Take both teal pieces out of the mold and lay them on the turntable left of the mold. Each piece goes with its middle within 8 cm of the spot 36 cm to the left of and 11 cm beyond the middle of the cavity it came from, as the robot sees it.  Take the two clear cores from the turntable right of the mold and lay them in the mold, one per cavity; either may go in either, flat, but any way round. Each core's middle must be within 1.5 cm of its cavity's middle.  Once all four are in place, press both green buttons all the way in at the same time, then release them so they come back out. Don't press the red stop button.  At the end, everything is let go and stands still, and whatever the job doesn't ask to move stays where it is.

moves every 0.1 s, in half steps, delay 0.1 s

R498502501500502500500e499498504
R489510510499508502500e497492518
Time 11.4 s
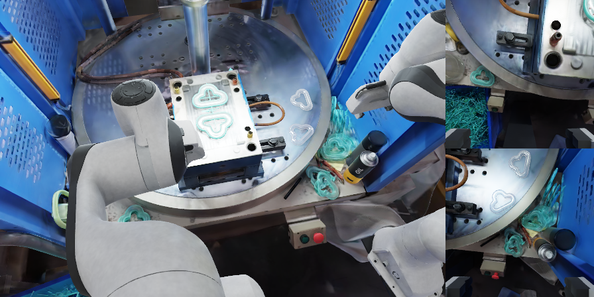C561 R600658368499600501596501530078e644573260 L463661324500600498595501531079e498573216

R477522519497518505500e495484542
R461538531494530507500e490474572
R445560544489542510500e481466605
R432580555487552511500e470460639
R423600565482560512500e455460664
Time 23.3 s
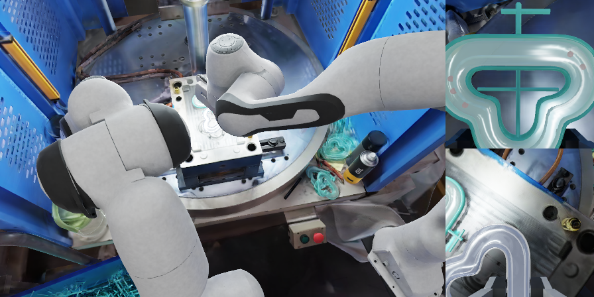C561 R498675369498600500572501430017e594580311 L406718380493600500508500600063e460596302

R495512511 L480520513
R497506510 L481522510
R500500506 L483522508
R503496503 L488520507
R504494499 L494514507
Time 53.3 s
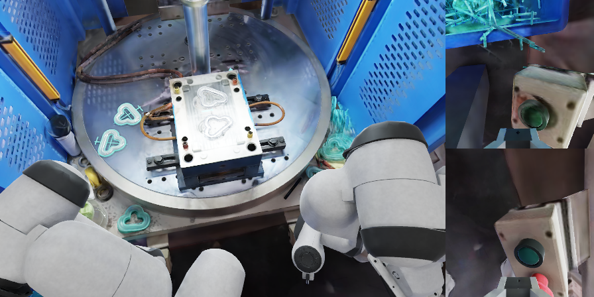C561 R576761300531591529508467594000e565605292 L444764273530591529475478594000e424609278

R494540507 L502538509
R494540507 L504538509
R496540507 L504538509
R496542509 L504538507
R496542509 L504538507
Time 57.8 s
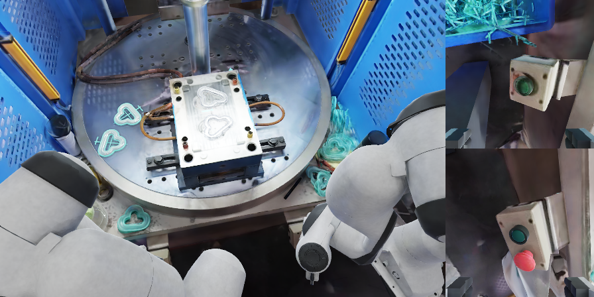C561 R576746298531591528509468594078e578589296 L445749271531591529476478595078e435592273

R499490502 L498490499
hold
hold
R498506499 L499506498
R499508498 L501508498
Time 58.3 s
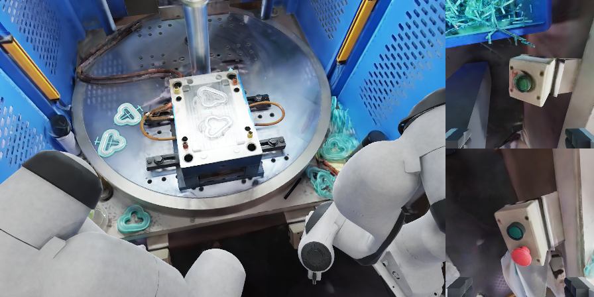C561 R576743298531591528509468594078e581586296 L444746271530591529476478595078e437590272

R499508498 L500508500
R499508498 L500508500
R499508498 L500508500
R500508500 L500508500
R500508500 L500508500
R500508500 L500508500
R500508500 L500508500
R498508499 L500508500
R498506499 L498506501
R496506499 L498504501
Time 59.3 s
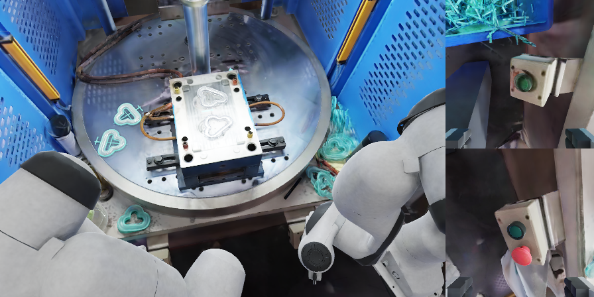C561 R577743298531591528509468594078e581587296 L445747271531591529476478595078e437590272

R496504499 L498502501
R496504499
hold
hold
hold
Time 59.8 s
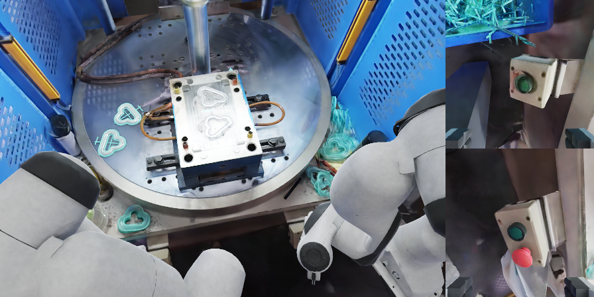C561 R576744298531591528508468594078e580587296 L444747271531591529476478595078e436591272

done
